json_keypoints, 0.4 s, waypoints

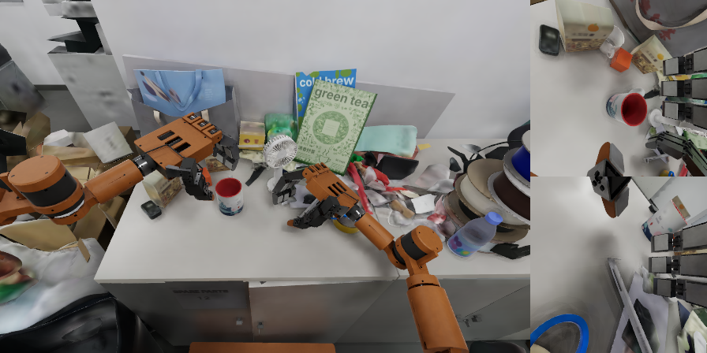R 524 -78 48, -31 50 -81, -94 -3 34, 66, tips -132 -48 136, -169 -123 131, -144 -151 130, -123 -178 113. L 533 146 171, -11 3 -99, 99 11 -10, 92, tips -133 47 138, -184 152 124, -160 181 123, -132 205 111. Base. Head 0 46. Camera 85 1 664, 69 0 -72, 1 -100 1
{"right": {"points": [561.3, -137.6, 145.1, 564.4, -76.7, 33.1, 483.1, -79.6, 62.6], "thumb": [-132.0, -47.5, 136.0], "index": [-168.8, -122.6, 131.4], "middle": [-144.5, -150.8, 129.6], "ring": [-122.9, -177.7, 112.7]}, "left": {"points": [546.2, 141.9, 290.0, 588.8, 152.0, 165.0, 477.8, 139.5, 176.6], "thumb": [-133.0, 46.9, 137.9], "index": [-184.5, 152.1, 123.8], "middle": [-159.5, 181.1, 122.8], "ring": [-131.6, 205.2, 111.3]}, "base": [0.0, 0.0, 0.000], "head": [0.000, 0.803]}

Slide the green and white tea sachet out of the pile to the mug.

{"right": {"points": [559.8, -133.8, 145.8, 561.6, -73.4, 33.6, 481.2, -76.4, 63.6], "thumb": [-131.8, -48.6, 135.2], "index": [-168.6, -122.5, 131.4], "middle": [-143.9, -150.4, 129.7], "ring": [-123.1, -177.8, 112.3]}, "left": {"points": [546.3, 142.0, 290.2, 588.7, 151.8, 165.1, 477.9, 139.3, 176.8], "thumb": [-132.9, 45.7, 138.8], "index": [-184.7, 152.3, 123.7], "middle": [-158.8, 180.5, 123.2], "ring": [-132.2, 205.8, 110.9]}, "head": [0.000, 0.802]}
